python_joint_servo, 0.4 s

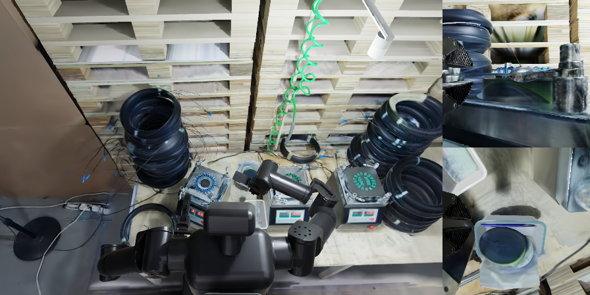R joints -56 -39 68 -112 -70 87 -34, 453 -164 199, 44 -5 -89, 79 -45 42, 9. L joints -5 55 -78 -128 -34 69 47, 360 193 266, 100 -8 -1, -1 0 -100, 18. Camera -197 29 1518, 57 -1 -82, -1 -100 0
right.servo_j([-0.974, -0.686, 1.179, -1.952, -1.226, 1.514, -0.596])
right.gripper.move(0.009)
left.servo_j([-0.092, 0.962, -1.356, -2.238, -0.594, 1.200, 0.818])
left.gripper.move(0.018)

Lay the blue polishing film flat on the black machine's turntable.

right.servo_j([-1.022, -0.645, 1.256, -1.856, -1.235, 1.498, -0.608])
right.gripper.move(0.008)
left.gripper.move(0.017)
